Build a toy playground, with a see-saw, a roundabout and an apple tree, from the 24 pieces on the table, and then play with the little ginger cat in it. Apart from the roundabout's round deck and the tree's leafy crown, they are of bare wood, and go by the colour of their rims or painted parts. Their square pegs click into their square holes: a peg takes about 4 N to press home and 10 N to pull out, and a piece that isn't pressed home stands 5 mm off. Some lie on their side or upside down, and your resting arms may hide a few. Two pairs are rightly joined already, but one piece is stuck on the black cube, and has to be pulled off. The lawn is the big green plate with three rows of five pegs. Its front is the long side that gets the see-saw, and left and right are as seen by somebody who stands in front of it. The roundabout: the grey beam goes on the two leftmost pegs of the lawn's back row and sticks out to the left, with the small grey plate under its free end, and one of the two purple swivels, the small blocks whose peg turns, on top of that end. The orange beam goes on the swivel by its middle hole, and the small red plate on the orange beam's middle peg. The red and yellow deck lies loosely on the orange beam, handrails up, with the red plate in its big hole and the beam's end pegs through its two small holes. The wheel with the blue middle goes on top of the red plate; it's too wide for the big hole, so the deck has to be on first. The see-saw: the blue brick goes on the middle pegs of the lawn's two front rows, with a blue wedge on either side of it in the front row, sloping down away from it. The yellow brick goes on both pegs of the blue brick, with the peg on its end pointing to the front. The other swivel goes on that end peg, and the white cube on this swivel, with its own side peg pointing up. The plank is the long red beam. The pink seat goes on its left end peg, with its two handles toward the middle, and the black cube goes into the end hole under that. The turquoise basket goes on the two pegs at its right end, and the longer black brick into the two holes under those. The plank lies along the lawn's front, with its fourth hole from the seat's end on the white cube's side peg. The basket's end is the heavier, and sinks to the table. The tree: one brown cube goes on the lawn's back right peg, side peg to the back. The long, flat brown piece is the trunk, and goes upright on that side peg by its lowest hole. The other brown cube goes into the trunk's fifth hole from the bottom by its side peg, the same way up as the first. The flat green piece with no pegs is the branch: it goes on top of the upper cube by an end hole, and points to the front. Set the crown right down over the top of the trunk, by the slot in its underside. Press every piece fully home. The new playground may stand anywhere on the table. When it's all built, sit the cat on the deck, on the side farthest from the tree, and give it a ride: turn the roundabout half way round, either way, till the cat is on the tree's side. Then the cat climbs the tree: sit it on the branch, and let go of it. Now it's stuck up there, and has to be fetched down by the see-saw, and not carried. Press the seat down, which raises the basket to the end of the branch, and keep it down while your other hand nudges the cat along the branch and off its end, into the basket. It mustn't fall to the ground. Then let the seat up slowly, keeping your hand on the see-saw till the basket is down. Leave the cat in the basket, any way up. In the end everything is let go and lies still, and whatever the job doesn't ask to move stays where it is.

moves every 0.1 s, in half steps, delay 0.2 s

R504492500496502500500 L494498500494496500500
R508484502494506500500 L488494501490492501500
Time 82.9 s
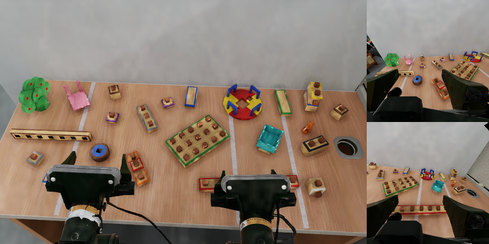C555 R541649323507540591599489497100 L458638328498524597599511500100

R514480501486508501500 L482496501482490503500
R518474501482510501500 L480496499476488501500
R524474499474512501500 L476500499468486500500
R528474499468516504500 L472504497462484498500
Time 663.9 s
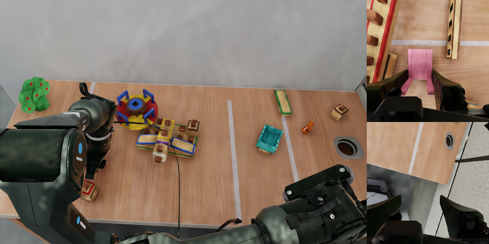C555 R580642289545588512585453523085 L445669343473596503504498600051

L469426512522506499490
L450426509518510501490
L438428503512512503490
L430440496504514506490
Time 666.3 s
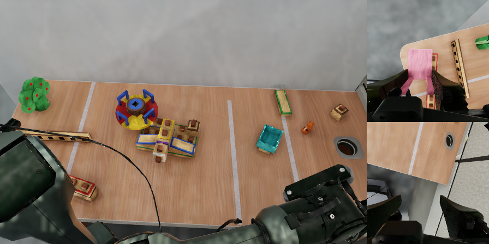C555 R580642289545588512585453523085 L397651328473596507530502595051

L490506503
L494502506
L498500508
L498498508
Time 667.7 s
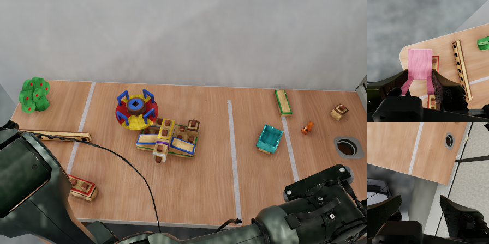C555 R580642289545588512585453523085 L395653328474596508532501595051

L500502536
L501502526
L501502520
L503502516
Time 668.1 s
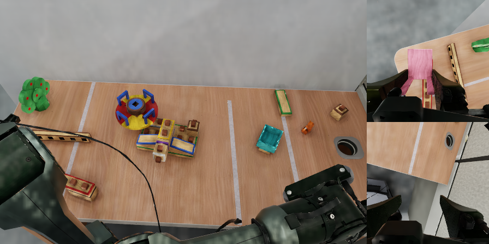C555 R580642289545588512585453523085 L394653334474596509532500595051

L503502516
L503500512494498498490
L502506506
L502512500
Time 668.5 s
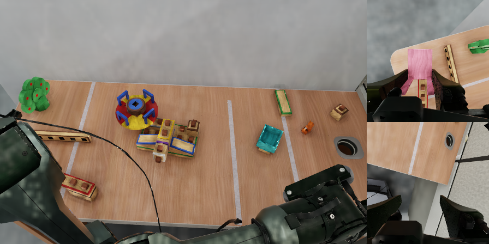C555 R580642289545588512585453523085 L394654338474596509532500595051

L504512498496500500490
L504508498
L504506498
L502506498
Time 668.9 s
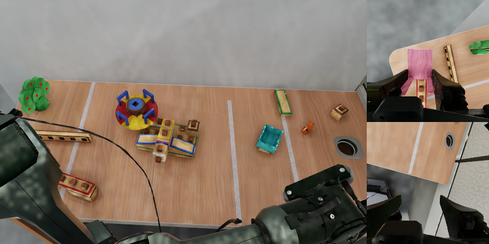C555 R580642289545588512585453523085 L394655338475596508531501595051

L502504498
hold
hold
hold
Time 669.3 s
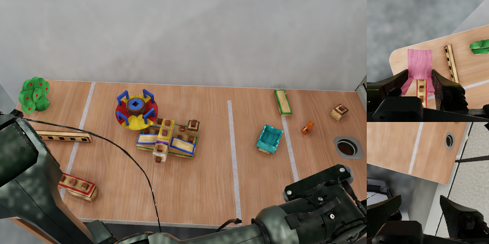C555 R580642289545588512585453523085 L394655338474596507531502595051

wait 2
L502502500
L502506498500502502490
L502506498
hold
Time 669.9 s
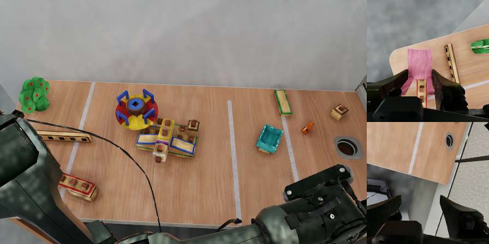C555 R580642289545588512585453523085 L395656337474596507532502595051

L498500500
L498502500
L500504500
L500506500
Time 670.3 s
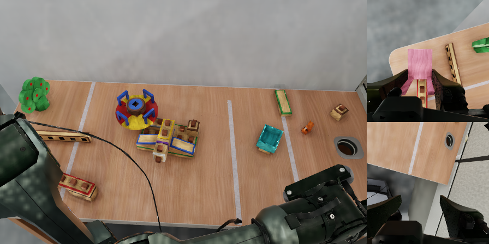C555 R580642289545588512585453523085 L395656337474596507532502595051

L500512500
L502516498
L500512498
L500508498
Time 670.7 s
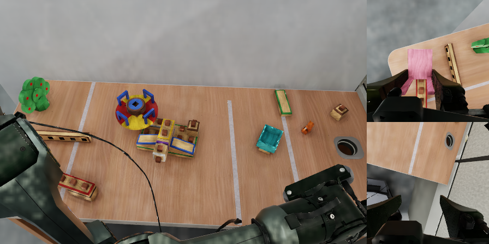C555 R580642289545588512585453523085 L394658338473596507532502595051

L502504498
L500504498
L500504498
L500504498
L500504498
L500504498
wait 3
L506510494498498496490
L511518489496498492490
L515530487493496490490
L517540485491496490490
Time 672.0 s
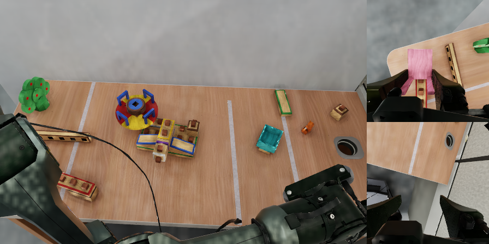C555 R580642289545588512585453523085 L394658338473596507532502595051

L517534485493496490490
L519530483491496490490
L521528481491498488490
L519526481491498488490
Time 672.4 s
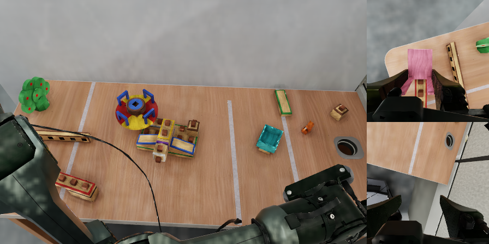C555 R580642289545588512585453523085 L395660338474596507532502595051

L519526481491498488490
L519526481491498490490
L519526481491498490490
L511514489494500494490
L502502496498500500490
L500504498500500500490
L498506498500500502490
L498506498
L500506498
L500506498
L498506498
L498506498
L500506498
L498506498
L500506498
L498506498
L498506498
L500506498
L500506498
L498506498
R507498520506504504488 L500504498
R512496537514508507488 L500500498
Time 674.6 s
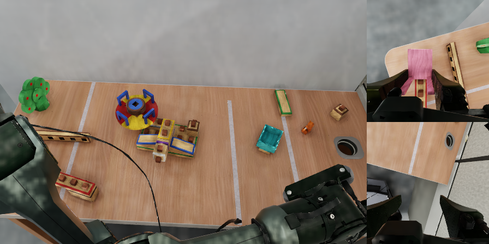C555 R580642289545588512585453523085 L395660338473596507531502595051

R519494563521516513493 L500502498500500500523
R524488581525520515500 L500502498500500500523
R519488565520518509500 L500502498500500500519
R514490567519520511500 L498496500
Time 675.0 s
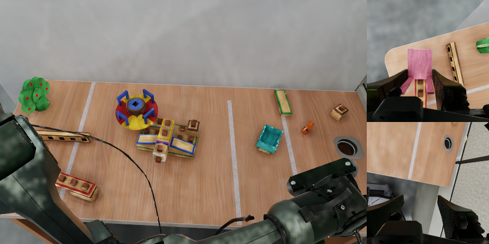C555 R581642297539591516590459514074 L395661337474596506532502595070

R510494574519520513500 L496492502
R510494572517518513500 L496492502
R506498576517520513500 L502478500
R500500582515522513500 L506462500
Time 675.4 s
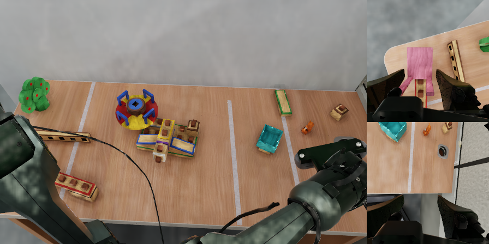C555 R583642308533592520594466501074 L395662337474596506532503595072

R496500582515522513500 L510454497
R492502583515522513500 L512452497
R486504585513522515500 L514454497
R485506587513520515500 L516456499
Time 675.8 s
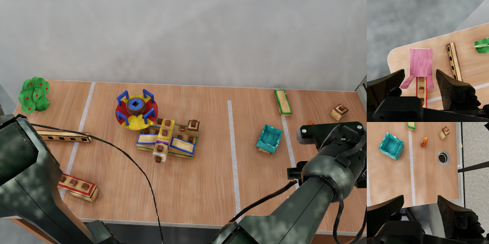C555 R581644320526594522596476488074 L395657337473596506531503595072

R479510587511520513500 L514468501
R472512586511522513500 L512480501
R468514584509522514500 L510490503
R466516580507520514500 L508492504
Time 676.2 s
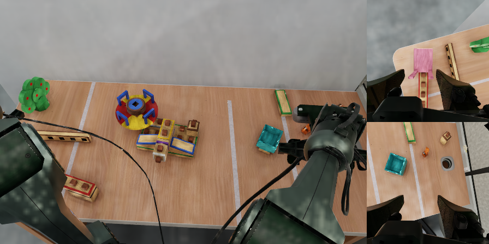C555 R577647333520595523596486476074 L396653336472596506531503595072

R462520578507520512500 L508492504
R462520574507520510500 L508492504
R464522568507518510500 L506492504
R467520558504514508500 L504494504
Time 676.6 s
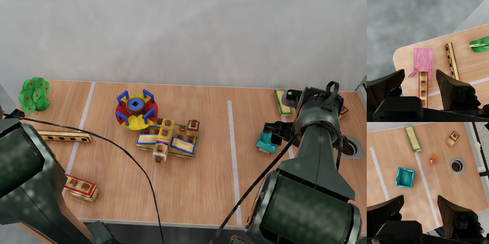C555 R571652344515596522593494465074 L396652336473596506531503595072

R472518548504510506500
R478514539504508504500
R484508533504506502500
R487506527504506500500
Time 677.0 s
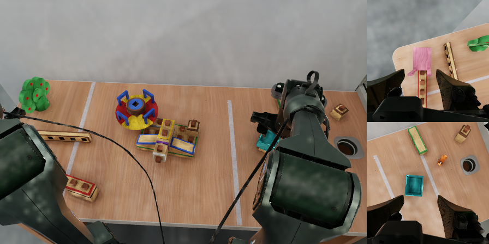C555 R565656351512597521591498458074 L397651337473596506531502595072

R491506522
R493506520
R495506518504500500500
R495508518
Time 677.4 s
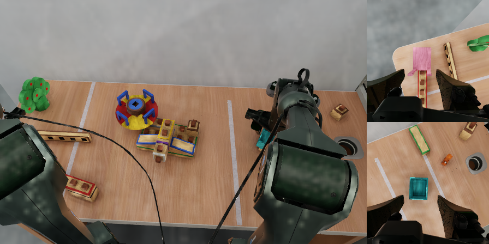C555 R563659354512597521589499455074 L397651337473596506531502595072

R495508518502502500500
R495506516
R497500512
R499494510
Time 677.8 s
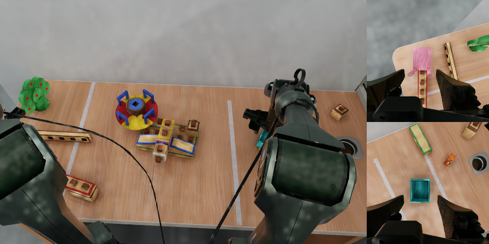C555 R562661355511597521589500454074 L397651337473596506531502595072

R501492510
R501492510
R501492510
R500494508
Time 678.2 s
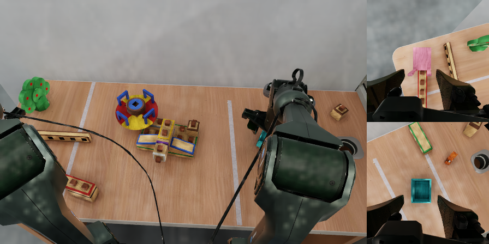C555 R562661355511597521588500453074 L397651337473596506531502595073

R502496506
hold
hold
hold
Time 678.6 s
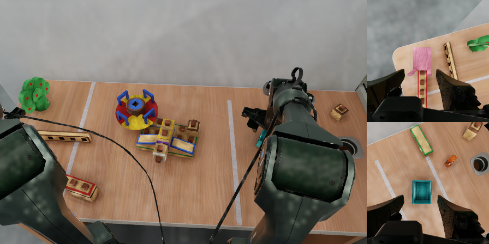C555 R562660357512597522589500454074 L397651337473596506531502595073

hold
R502516502
R506528504
R506532504
R504534498
R504534496
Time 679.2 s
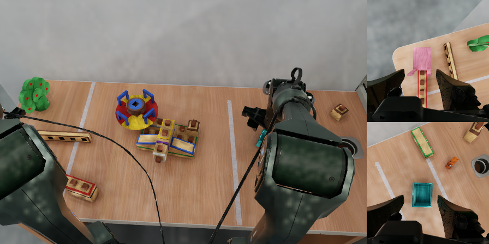C555 R563662359512596524589500454074 L397651337473596506531502595073

R504532494
R504528494
R504524492
R504522492
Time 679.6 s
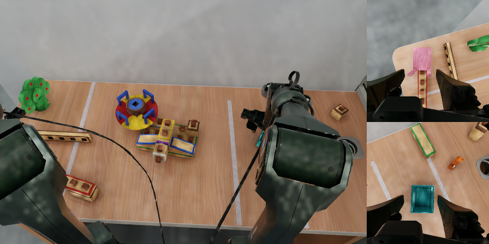C555 R563666360512596524589500455074 L397651337473596506531502595073

R504524492
R503524490
R501518488
R501514488
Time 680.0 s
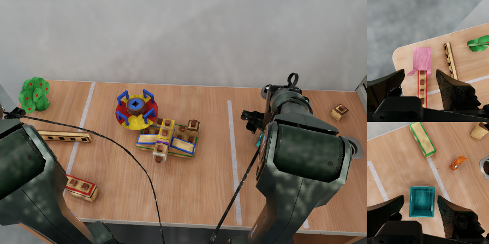C555 R563668360512596524589500455074 L397651337473596506531502595073

R501510488496502502460
R501510488496502502460
R501510488496502502460
R501508488498502502460
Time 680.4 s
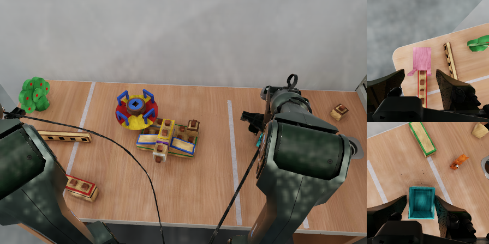C555 R564669360512596524589500455051 L397651337473596506531502595073

R501508488498502502460
R499508490498502502460
R499508490
R499508490
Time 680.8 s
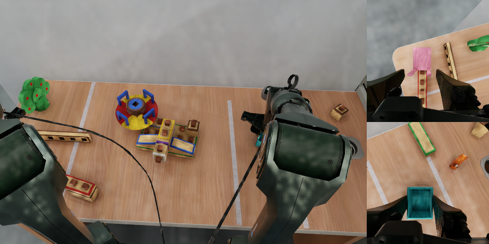C555 R564669360512596524589501454051 L397651337473596506531502595073

R499508490
R500508492
R500508492
R500508492
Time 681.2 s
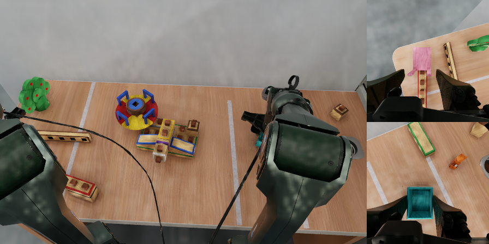C555 R564669360512596525589501454051 L397651337473596506531502595073

R500508492
R500508492
R500508492
R500508492
R500508492
R500508492
R500508492
R498488492 L496484500504500504500
R496468494 L494466500508502508500
R486446501504494498490 L492454498513502511500
R477424517514490495490 L492448496515502513500
R460406538526482495490 L493442488517502515500
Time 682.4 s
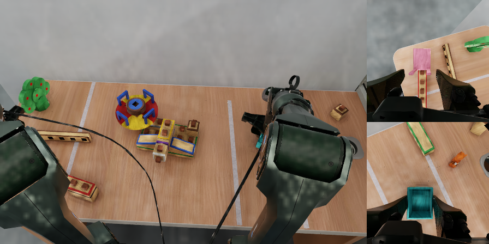C555 R563668357511597521589500454051 L397647337470595510533500595073

R444400549530476494490 L491438480517504517500
R431404550528472495490 L493446472515506517500
R422412546526470495490 L494458470513506515500
R426420540522472497490 L496470470511506513500
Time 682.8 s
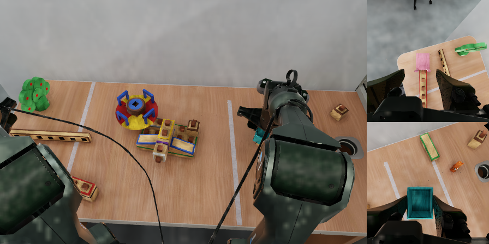C555 R557657361511594532593501463051 L396637335462591519535495593073

R422426536520470497490 L496478464507508514500
R416428532518470499490 L496482456507510516500
R413430531518468499490 L497484452505510516500
R409432525518468499490 L499486448503510518500
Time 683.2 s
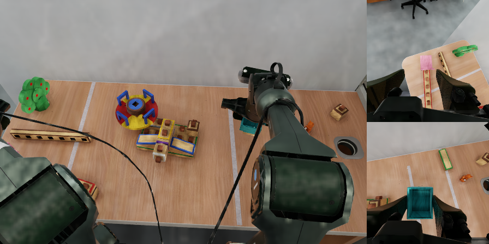C555 R546650364507592539598502479051 L396632329457587525540493592073

R407434521516466499490 L501486446503510520500
R409436519516468501490 L501488448501510522500
R407440515514468501490 L502488458501510520500
R404440509514466501490 L500488468503506518500
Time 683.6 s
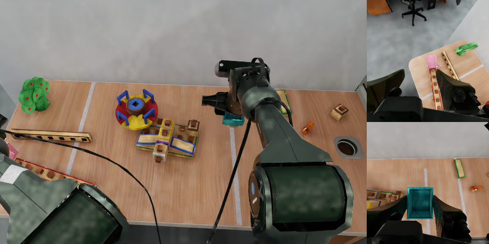C555 R533645366501590543600501496051 L397629320451582529546496589073

R404442505514468501490 L501488474503504516500
R404444501514466503490 L497492484503502512500
R402446497512466503490 L496496492502500508500
R404448495512468503490 L494500498
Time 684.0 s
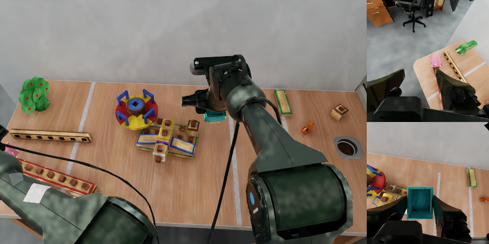C555 R520641366493589545599501513051 L398627315445578531549500587073

R403448489512466503490 L494502498
R403450485510466503490 L494502498
R407452485510466503490 L494502498
R405454479510468503490 L496502498
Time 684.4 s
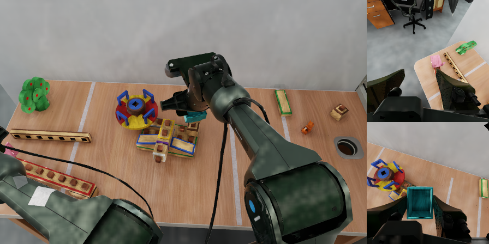C555 R506639363485589544595500531051 L398627315444577532550500587073

R403458475508466504490
R406460473508468504490
R408462469506466504490
R408468465506466504490
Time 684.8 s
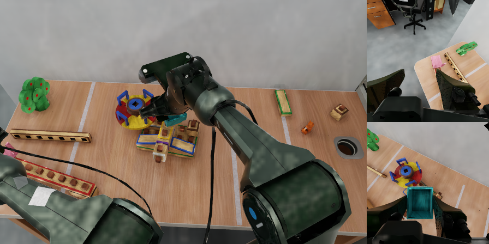C555 R493636359478588542588499547051 L398627315444576532549500587073

R410470463504466502490
R412474459504466502490
R412476455504466502490
R415476454502468502490
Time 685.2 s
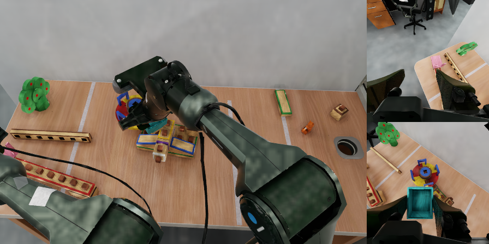C555 R482636353472589537578499562051 L398627315444576532549500587073

R415478448502468502490
R415482444502466502490
R419484444502468502490
R423488442500468500490
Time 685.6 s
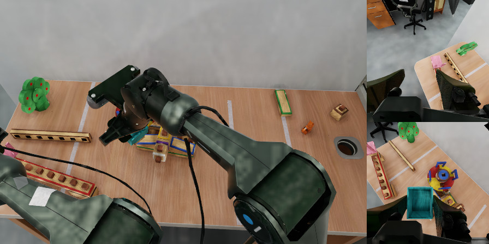C555 R470636345468590531566498575051 L398627315444576532549500587073

R425490438498468500490
R429492438498468500490
R433500435498468498490
R435506435498470496490
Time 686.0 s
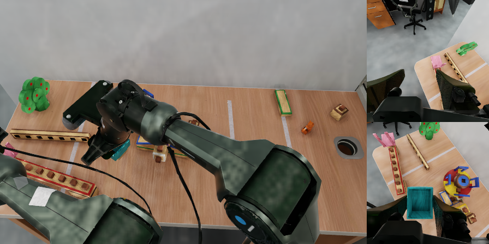C555 R461639335467592523553498585051 L398627315444576532549500587073

R445504445498474498490
R453506452498478498490
R460506462498482498490
R466504468498486498490
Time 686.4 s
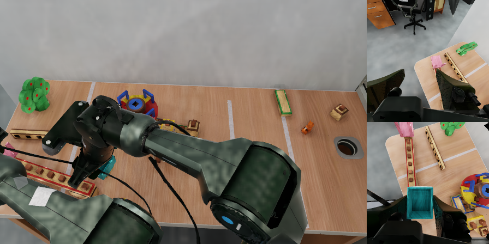C555 R454644326469594515540498592051 L398627315444576532549500587073

R468500472498488500490
R473496477498490500490
R477494483498494502490
R479492487500494502490
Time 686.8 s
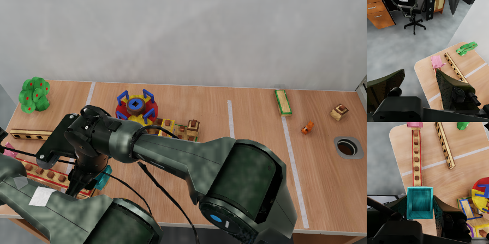C555 R452649323473596511535499594051 L398627315444576532549500587073

R479492487500494502490
R479494485
R481496487500494502490
R481490489
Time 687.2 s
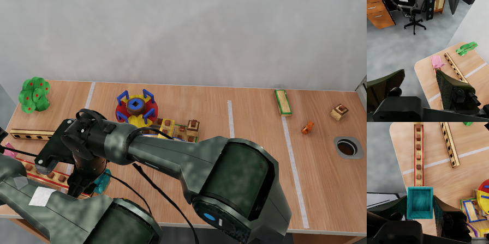C555 R452651321475596509533499594051 L398627315444576532549500587073

R482488491
R483484491
R484482493
R484482493
